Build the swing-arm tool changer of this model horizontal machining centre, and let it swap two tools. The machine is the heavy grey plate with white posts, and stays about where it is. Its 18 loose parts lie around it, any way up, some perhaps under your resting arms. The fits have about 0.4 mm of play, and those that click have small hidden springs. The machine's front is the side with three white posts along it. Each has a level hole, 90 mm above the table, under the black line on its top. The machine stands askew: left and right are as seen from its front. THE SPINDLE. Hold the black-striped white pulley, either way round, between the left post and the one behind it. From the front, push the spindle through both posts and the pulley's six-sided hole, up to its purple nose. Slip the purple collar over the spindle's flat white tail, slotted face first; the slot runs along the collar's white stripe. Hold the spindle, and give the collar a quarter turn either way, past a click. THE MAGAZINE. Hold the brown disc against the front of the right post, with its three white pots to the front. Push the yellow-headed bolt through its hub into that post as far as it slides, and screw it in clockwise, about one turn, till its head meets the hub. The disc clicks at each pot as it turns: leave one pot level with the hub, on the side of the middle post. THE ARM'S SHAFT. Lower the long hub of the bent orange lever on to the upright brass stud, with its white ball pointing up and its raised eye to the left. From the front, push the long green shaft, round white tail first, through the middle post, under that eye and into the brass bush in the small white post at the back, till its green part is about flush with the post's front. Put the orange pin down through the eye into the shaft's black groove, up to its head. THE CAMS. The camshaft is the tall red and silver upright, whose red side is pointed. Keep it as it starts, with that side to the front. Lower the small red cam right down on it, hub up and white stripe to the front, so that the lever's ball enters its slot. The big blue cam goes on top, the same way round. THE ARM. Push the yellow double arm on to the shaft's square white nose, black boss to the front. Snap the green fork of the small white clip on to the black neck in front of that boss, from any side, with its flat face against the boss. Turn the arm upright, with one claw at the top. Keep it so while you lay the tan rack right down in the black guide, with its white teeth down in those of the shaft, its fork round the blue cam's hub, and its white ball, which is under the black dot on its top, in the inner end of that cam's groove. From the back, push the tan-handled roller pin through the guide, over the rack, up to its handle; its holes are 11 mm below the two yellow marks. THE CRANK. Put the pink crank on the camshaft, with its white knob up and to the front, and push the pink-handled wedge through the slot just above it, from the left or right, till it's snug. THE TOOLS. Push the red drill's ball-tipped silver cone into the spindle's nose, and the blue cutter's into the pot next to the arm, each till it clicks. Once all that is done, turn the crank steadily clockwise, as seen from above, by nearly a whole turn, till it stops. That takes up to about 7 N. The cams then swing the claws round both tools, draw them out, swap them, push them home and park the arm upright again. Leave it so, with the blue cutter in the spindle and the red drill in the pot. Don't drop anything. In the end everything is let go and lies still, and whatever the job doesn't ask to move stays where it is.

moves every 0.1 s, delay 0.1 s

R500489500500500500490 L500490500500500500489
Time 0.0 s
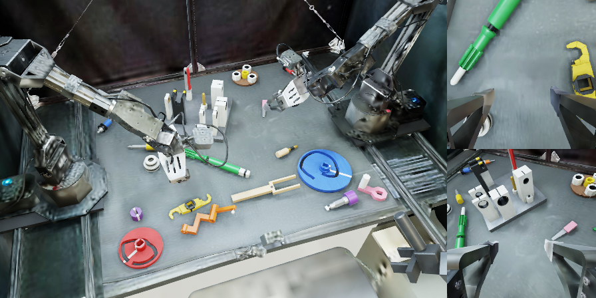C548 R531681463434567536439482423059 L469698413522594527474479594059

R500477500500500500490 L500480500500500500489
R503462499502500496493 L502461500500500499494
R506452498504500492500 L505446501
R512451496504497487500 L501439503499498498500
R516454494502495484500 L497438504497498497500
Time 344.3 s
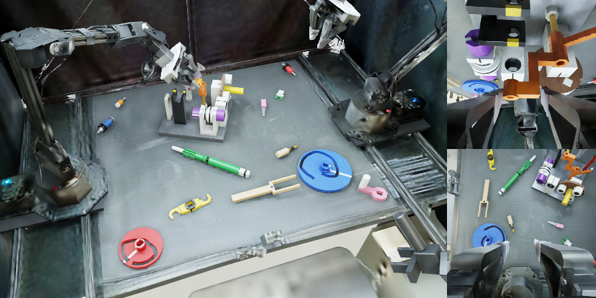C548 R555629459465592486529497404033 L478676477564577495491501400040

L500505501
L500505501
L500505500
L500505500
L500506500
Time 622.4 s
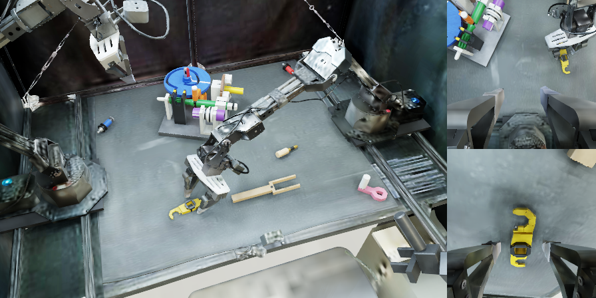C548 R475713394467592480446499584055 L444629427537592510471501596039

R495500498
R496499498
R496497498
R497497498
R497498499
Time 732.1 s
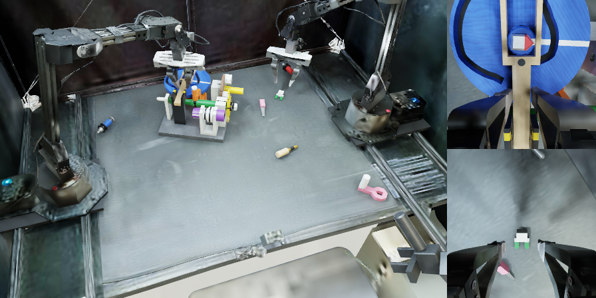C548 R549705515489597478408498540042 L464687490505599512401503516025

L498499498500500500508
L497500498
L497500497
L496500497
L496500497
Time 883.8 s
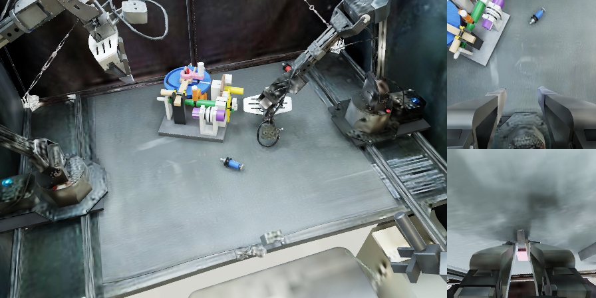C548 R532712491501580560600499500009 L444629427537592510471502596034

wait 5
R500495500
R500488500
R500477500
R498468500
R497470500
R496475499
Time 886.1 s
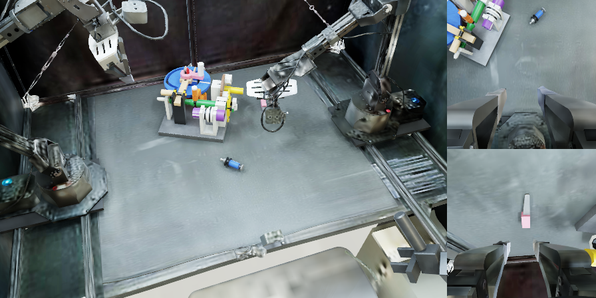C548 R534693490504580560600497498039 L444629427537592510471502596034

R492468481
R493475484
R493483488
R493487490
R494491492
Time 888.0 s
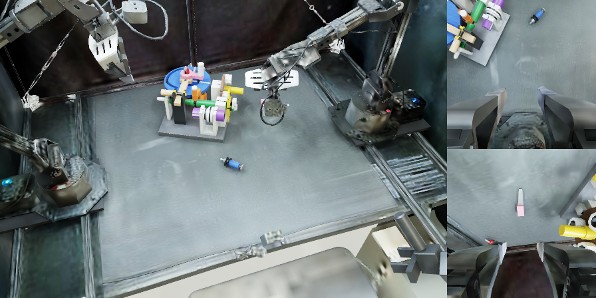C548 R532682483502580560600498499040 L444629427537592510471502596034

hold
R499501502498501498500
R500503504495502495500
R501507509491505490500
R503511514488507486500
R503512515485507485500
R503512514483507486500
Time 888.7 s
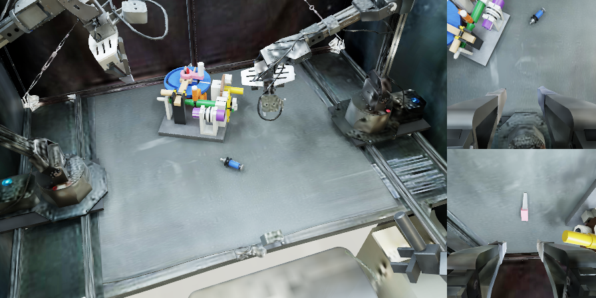C548 R532684486515586548599484498040 L444629427537592510471502596034

R502511513481507488500
R502510513480507489500
R501509513479506491500
R501508512479506492500
R502508511478506495500
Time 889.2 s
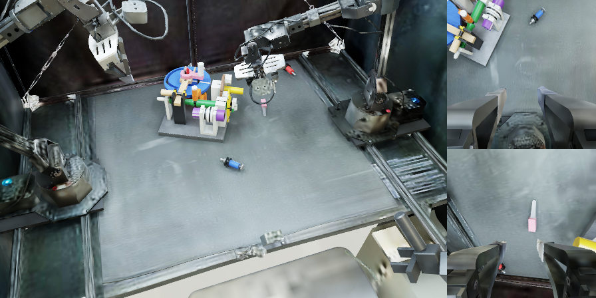C548 R532687491531593520595468499040 L444629427537592510471502596034

R502507511478505497500
R501507511477505499500
R501507512477505500500
R500508511477505503500
R500508511477504505500
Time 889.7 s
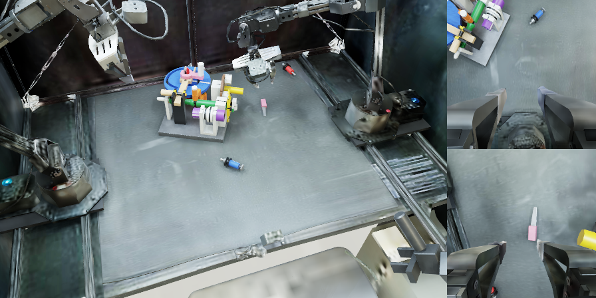C548 R532690495532594488595468506040 L444629427537592510471502596034

R499510510478504507500
R499512511479505509500
R499515511480505511500
R500518510481506511500
R502520508483506511500
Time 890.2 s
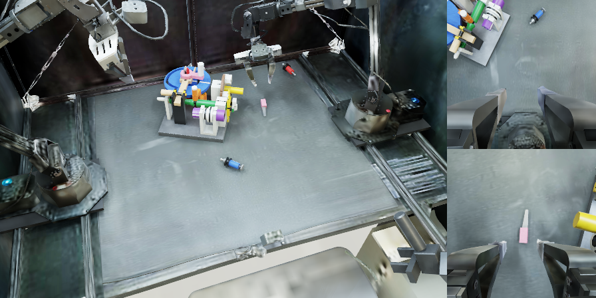C548 R530694501517590460598486511040 L444629427537592510471502596034

R503520506486506509500
R503517505489506507500
R503515502492505504500
R503513500495503502500
R504512499496503500500
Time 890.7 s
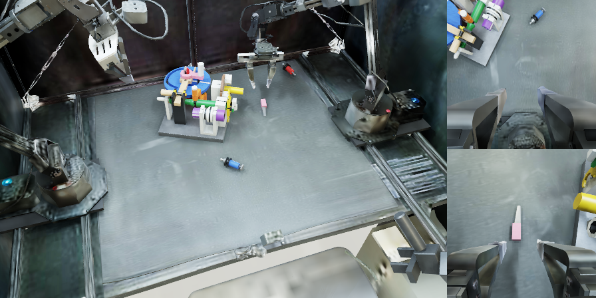C548 R529700503505586448600499508040 L444629427537592510471502596034

R504510498497502499500
R504510499498503499500
R505510499498502499500
R505509498498502499500
R505508498497502499500
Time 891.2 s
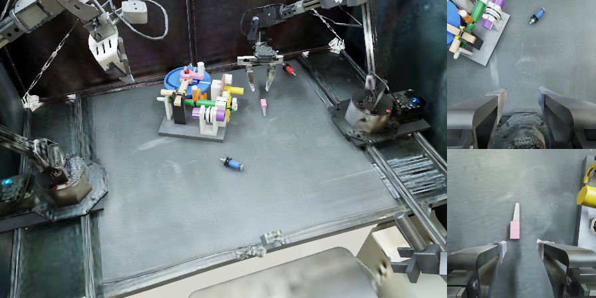C548 R529703503504585448600500508040 L444629427537592510471502596034

R505506498497502498500
R505505498497502498500
R506504499498502498500
R505503499498502499500
R505503499498502499500
R505502499498503499500
R505502499498503498500
R505502499498502498500
R505502499498502499500
R505502498498502499500
R505502499498502498500
R505502499498502498500
R505502498498502499500
R505502499498502499500
R505503499498502498500
R505502499498502498500
R505502499498502498500
R505502499498502499500
R504503499498502499500
R505503499498502499500
R505503499498502498500
R505503499498503498500
R505503499498503498500
R505503499498502499500
R505503499498502499500
R506506497498503498500 L502500502499497499500
R508509496498504498500 L504501504497493498500
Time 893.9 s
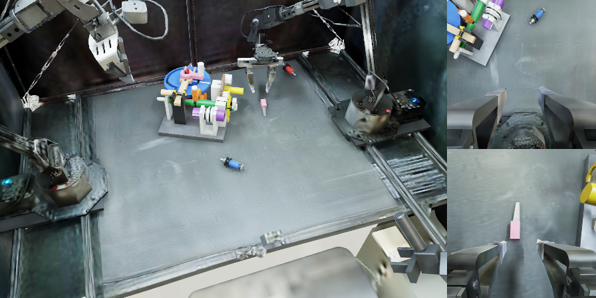C548 R529704503504585448600500508040 L444629427537592510471502596034

R510514494497504498500 L508502508494487497500
R511517492497504498500 L511503511492482497500
R510518491497504498500 L512504512491480496500
R510518491497504498500 L512503512492480495500
R507514492497503498500 L512502513492479495500
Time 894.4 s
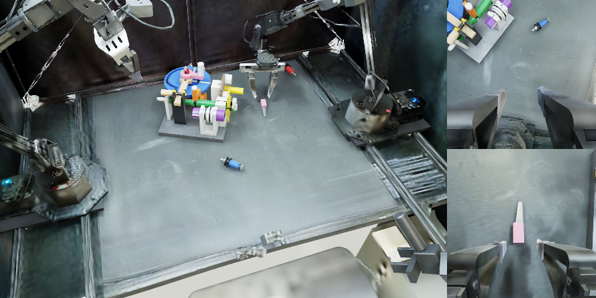C548 R531710501503585447600500505040 L448631430540591509449514585034

R506511493497502498500 L512503512491480496500
R506508493498502498500 L512504513491480496500
R505506494498502498500 L512503513491480495500
R505505495498502498500 L512502513491480495500
R505504495498502498500 L511502513491480495500
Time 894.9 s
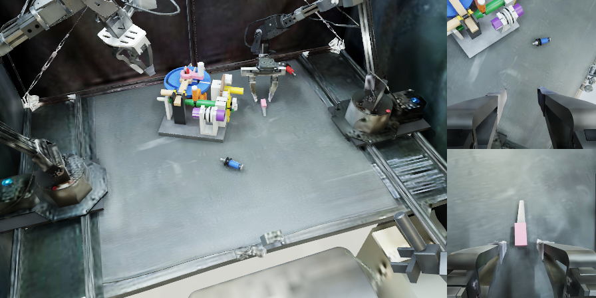C548 R532712500503584447600499504040 L453633435543590508427529562034

R505504495498502498500 L511502513491480496500
R505503495498501499500 L511502513491480496500
R504503495498501499500 L511501512491480495500
R504502495498501499500 L511500513491480495500
R505502495497502498500 L511500513491480495500
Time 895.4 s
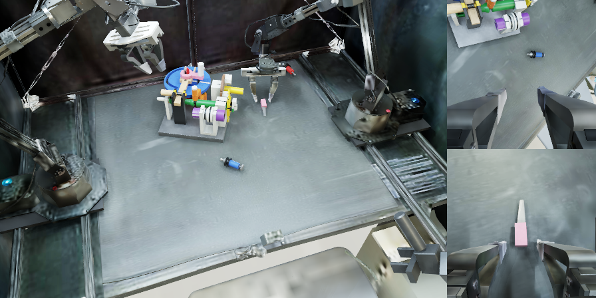C548 R532712500502585447600499504040 L457635440545589508415541532034

R505502495497502498500 L511500513491480495500
R505503495498501498500 L511499513491480495500
R504503495 L511500513491481495500
R505503496 L511500514491481495500
R505503496498501498500 L510499514491480495500
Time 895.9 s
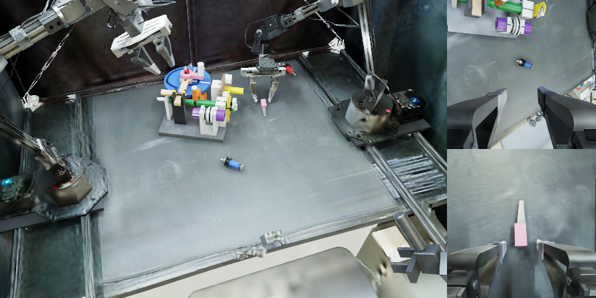C548 R532712500502584446600499504040 L462637444548587507412548499034

R505503495498501498500 L511499514491480495500
R505503495498501498500 L511498513491481494500
R505503495498501498500 L511498513491481494500
R505503495498501498500 L510498513490481495500
R505503495498501498500 L510499513490481495500
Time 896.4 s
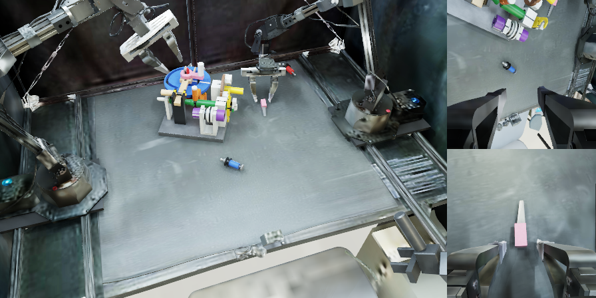C548 R532712500503584446600499504040 L467639448551586508421550466034

R504502496 L510499513490481495500
R502501498 L511498513491481495500
L510498513491481495500
L510498513490481495500
L510498514490481495500
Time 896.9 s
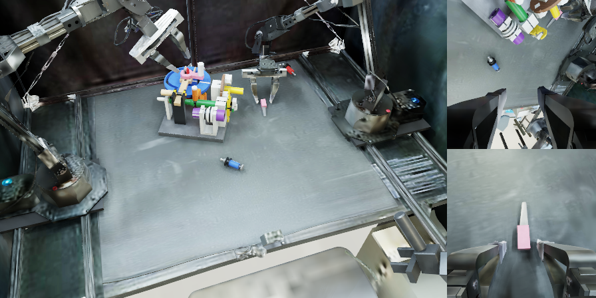C548 R533713499503584445600498504040 L472640452554584508438546436034

L510498514490481495500
L510497513490481494500
L510497513490481494500
L510497513490481495500
L510497513490481495500
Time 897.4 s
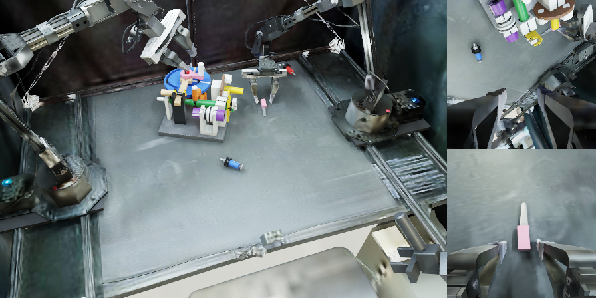C548 R533713499503583445600498503040 L477642457556582510465534413034

L510497513490481494500
L509497512491482494500
L508497512492484495500
L506496510494487496500
L505496508495490496500
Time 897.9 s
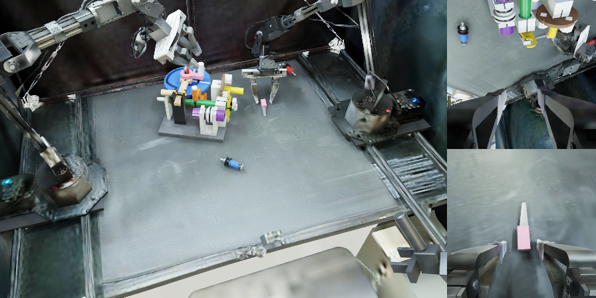C548 R533713499503583445600498503040 L481644460558581512487523403034

L504494507496491496500
L504495507496492497500
L503495506496493497500
L502494506497493497500
L501494505498495497500
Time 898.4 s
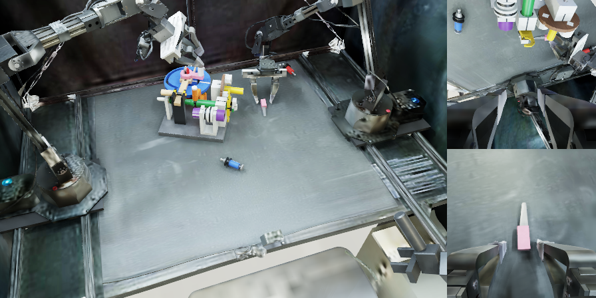C548 R533713499503583445600498503040 L483644462559580512498516401034

L500494505499496498500
L500494504499497498500
L500493503500497498500
L499493503
L499493503
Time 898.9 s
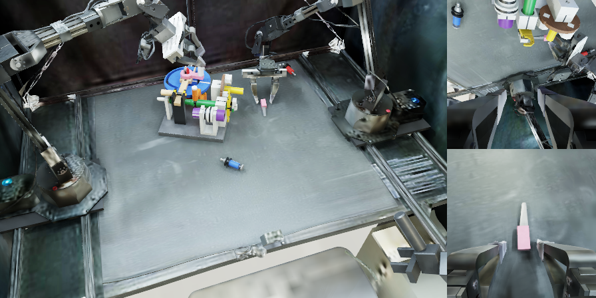C548 R533713499503583445600498503040 L483644463559579512502514401034

L499494502
L499494502
L499494502
L498494501
L498494501
L498494501
L498494501
L498494501
L498494501
L499495502
L499495501
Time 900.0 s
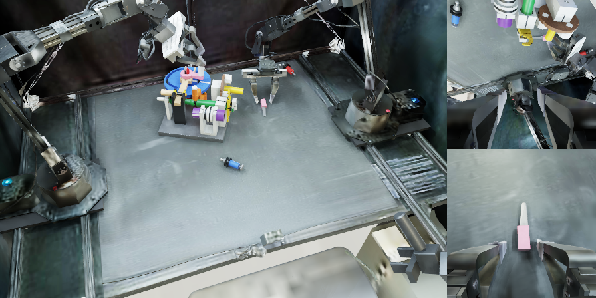C548 R533713499503583445600498503040 L483644463560579513503514401034

L500497501
L500497500
L500497500
L500497500
L500497500
L500497500
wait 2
R499500500
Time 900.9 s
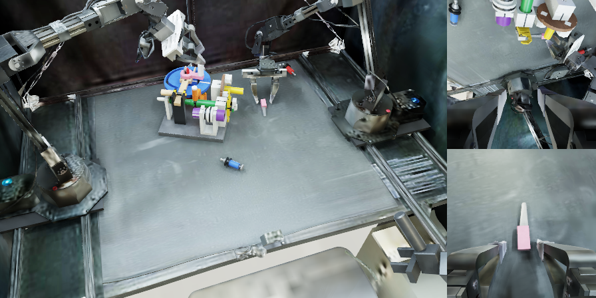C548 R533713499503584445600498503040 L483643463560579513503515401034

R497499501501499502500
R497499501
hold
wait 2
R499499500500499500460
R499499500500500500460
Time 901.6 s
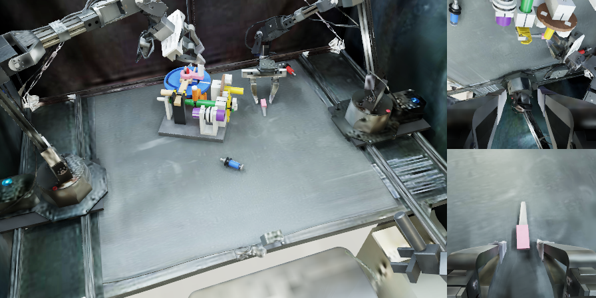C548 R533713499503584445600499503021 L483643463560579513503515401034

R499499500500500500474
R499499500500500500486
R499499500500500500486
R499499500500500500486
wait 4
R499493500
R499487500
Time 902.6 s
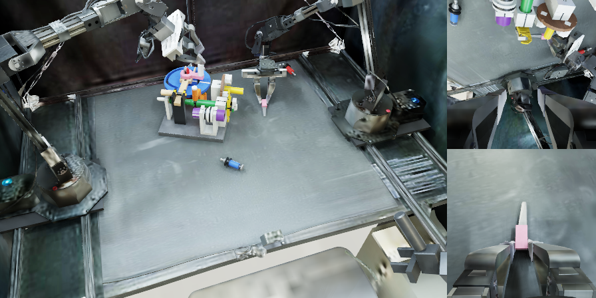C548 R533713499504583445600498504015 L483643463560579513503515401034

R498476501
R497467502
R497469502
R497475502
R497483503
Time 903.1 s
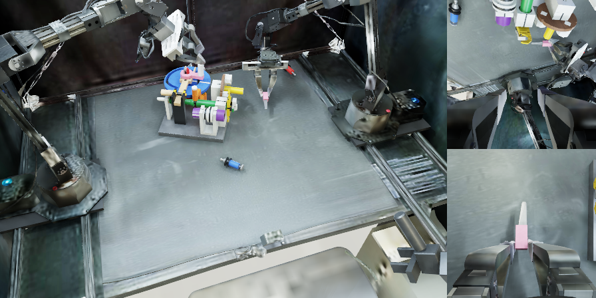C548 R533703499504583444600498504015 L483643463560579514503515401034

R497487503
R497490503
R498492503
R497494503
R497495503
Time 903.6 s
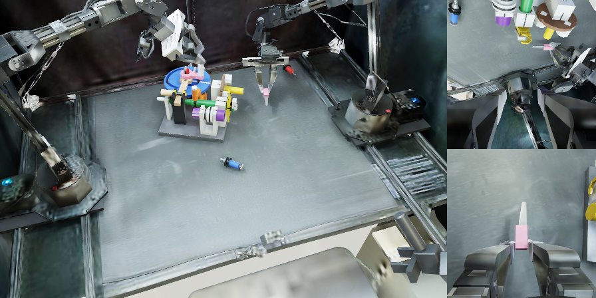C548 R533700499504583444600498504015 L483643463560579514503515401034

R497496503
R497496503
R497496503
R497496503
R497496503
R497496503
R497496503
R498497502
R499498501
hold
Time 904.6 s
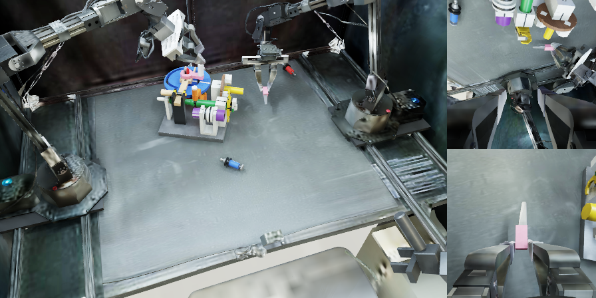C548 R533699499503584445600499504015 L483643463560579514503515401034

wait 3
R499494499500504499490
R498487499499508498490
R497475497498514497490
R496468496497518496490
R495463496497520495490
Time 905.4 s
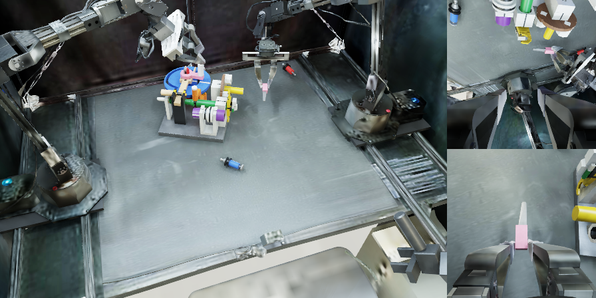C548 R532692498499583444599494490015 L483643463560579514503515401034

R495462496496521495490
R494464496495521494490
R494468496495521494490
R493473495494521494490
R492477494493522494490
